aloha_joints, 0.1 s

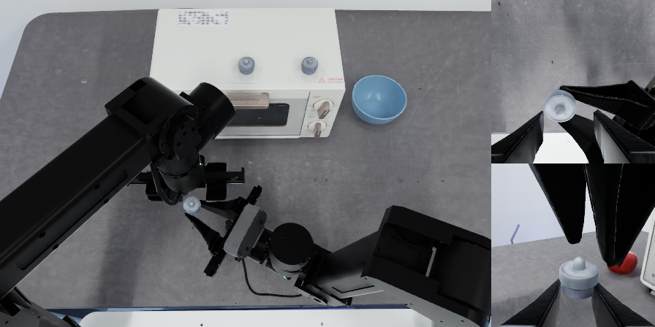R joints 62 113 33 80 2 -2, 232 107 135, 51 86 -1, 86 -51 1, 25. L joints -40 97 92 -83 0 -38, 237 107 181, 0 -3 -100, -3 -100 3, 42. Camera 5 23 779, 44 0 -90, -2 -100 -1
[-0.698, 1.686, 1.598, -1.457, -0.003, -0.664, 0.45, 1.080, 1.971, 0.579, 1.392, 0.029, -0.031, 0.28]

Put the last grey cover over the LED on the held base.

[-0.700, 1.688, 1.601, -1.478, -0.028, -0.676, 0.46, 1.080, 1.971, 0.579, 1.392, 0.029, -0.031, 0.00]
